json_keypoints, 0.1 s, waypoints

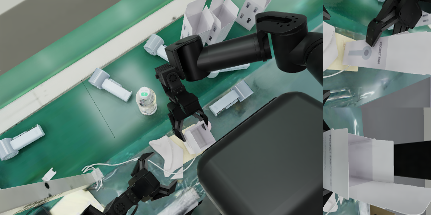R 181 -40 124, -83 10 -54, 12 99 1, 70. L 149 94 125, 7 -82 -57, -100 -9 0, 98. Camera 173 91 950, 16 -11 -98, -58 -82 0
{"right": {"points": [281.0, -52.2, 188.4, 175.6, -84.6, 123.0, 186.1, 5.2, 124.0]}, "left": {"points": [139.9, 191.9, 193.1, 90.2, 88.6, 124.4, 207.4, 98.9, 124.8]}}

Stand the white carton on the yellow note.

{"right": {"points": [281.8, -54.0, 181.4, 179.5, -68.3, 115.4, 184.8, -18.9, 115.3]}, "left": {"points": [140.8, 191.2, 193.2, 89.1, 88.7, 124.5, 207.1, 97.3, 124.8]}}
